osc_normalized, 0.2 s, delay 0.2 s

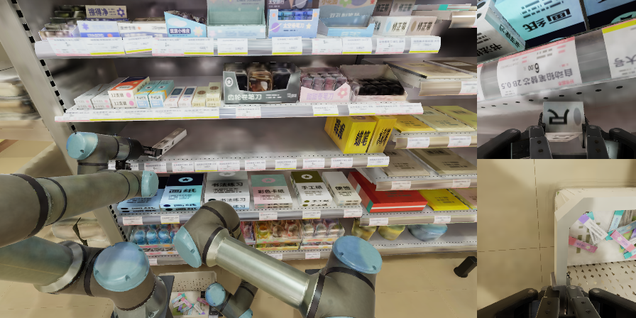R 202 123 150, 41 11 -91, 1 99 12, 4. L 440 323 843, 77 -32 -55, 39 92 0, 37. Camera -329 15 1316, 83 -3 -56, -4 -100 -1

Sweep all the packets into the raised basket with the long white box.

[-0.005, -0.005, 0.010, 0.000, 0.000, 0.000, -0.04, 0.000, 0.000, 0.000, 0.000, 0.000, 0.000, -0.78]
